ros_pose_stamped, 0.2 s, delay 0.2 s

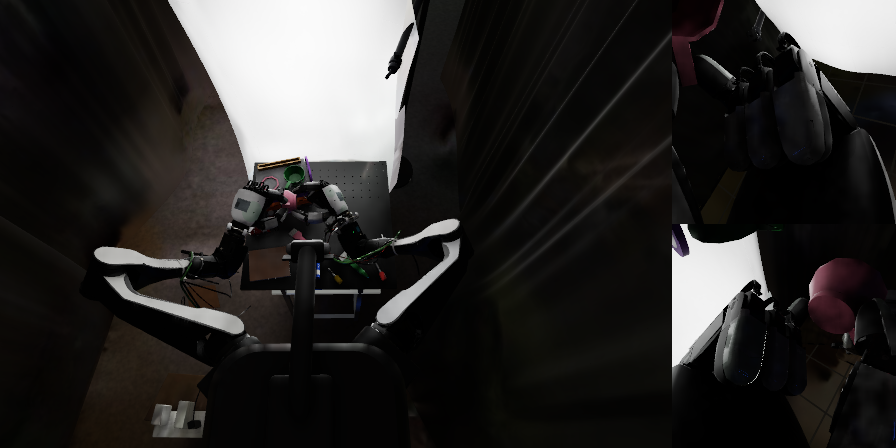R 421 39 199, 0 96 27, -93 10 -34, 44, tips 36 105 71, 37 36 77, 23 74 6, 39 72 -7, 54 70 -19. L 388 67 240, 9 -97 -21, 74 -8 67, 8, tips 36 -91 71, 35 -55 73, 19 -74 13, 34 -73 -1, 48 -73 -14. Camera -162 -47 1163, 46 -2 -89, -7 -100 -1
right_pose: {position: {x: 0.4214, y: 0.0387, z: 0.1989}, orientation: {x: -0.496, y: 0.343, z: 0.452, w: 0.657}}
right_gripper: {position: 0.0436}
right_thumb: {thumb_x: 0.0359, thumb_y: 0.1047, thumb_z: 0.0711}
right_index: {index_x: 0.0374, index_y: 0.0365, index_z: 0.0772}
right_middle: {middle_x: 0.0230, middle_y: 0.0743, middle_z: 0.0058}
right_ring: {ring_x: 0.0388, ring_y: 0.0724, ring_z: -0.0068}
right_little: {little_x: 0.0542, little_y: 0.0705, little_z: -0.0193}
left_pose: {position: {x: 0.3876, y: 0.0666, z: 0.2402}, orientation: {x: 0.699, y: 0.339, z: -0.222, w: 0.589}}
left_gripper: {position: 0.0084}
left_thumb: {thumb_x: 0.0364, thumb_y: -0.0909, thumb_z: 0.0710}
left_index: {index_x: 0.0351, index_y: -0.0552, index_z: 0.0733}
left_middle: {middle_x: 0.0193, middle_y: -0.0737, middle_z: 0.0135}
left_ring: {ring_x: 0.0341, ring_y: -0.0733, ring_z: -0.0006}
left_little: {little_x: 0.0484, little_y: -0.0729, little_z: -0.0143}

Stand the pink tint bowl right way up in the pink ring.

right_pose: {position: {x: 0.4219, y: 0.0195, z: 0.2063}, orientation: {x: -0.494, y: 0.345, z: 0.452, w: 0.658}}
right_gripper: {position: 0.0660}
right_thumb: {thumb_x: 0.0351, thumb_y: 0.1101, thumb_z: 0.0717}
right_index: {index_x: 0.0370, index_y: 0.0316, index_z: 0.0782}
left_pose: {position: {x: 0.3873, y: 0.0653, z: 0.2384}, orientation: {x: 0.701, y: 0.338, z: -0.223, w: 0.586}}
left_gripper: {position: 0.0000}
left_thumb: {thumb_x: 0.0364, thumb_y: -0.0910, thumb_z: 0.0711}
